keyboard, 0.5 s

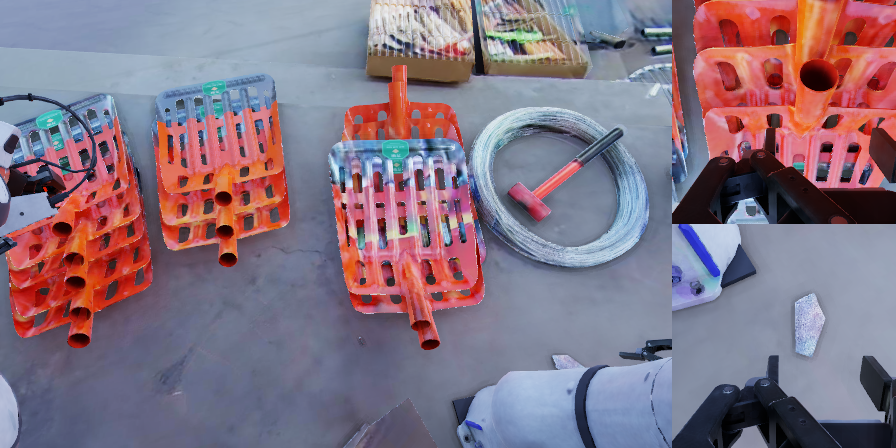R 551 866 88, -62 76 19, 31 1 95, 62. L -563 728 378, -11 97 21, -88 1 -48, 70. Camera 940, 0 91 42, 100 0 0

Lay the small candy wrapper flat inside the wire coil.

R> a55 f30 w20 i2 j5 x9
